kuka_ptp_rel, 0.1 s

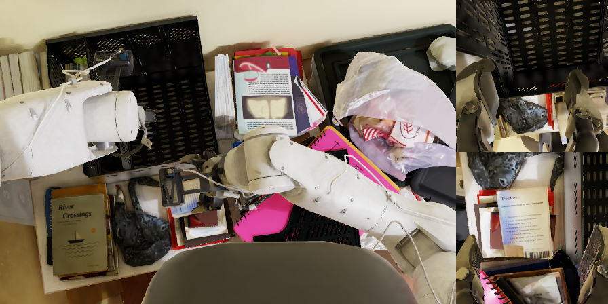R joints -41 -67 27 -105 -36 -29 70, 307 82 198, -5 59 -80, 99 11 2, 99. L joints -39 -63 58 -105 -68 33 -13, 455 197 222, 31 0 -95, 2 -100 0, 63. Camera 188 11 1070, 21 -1 -98, -3 -100 0

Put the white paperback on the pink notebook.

R: PTP_REL {A1 0.08, A2 -0.41, A3 -0.29, A4 0.51, A5 0.31, A6 -0.07, A7 0.48}
R: GRIP(99.6)
L: GRIP(63.9)
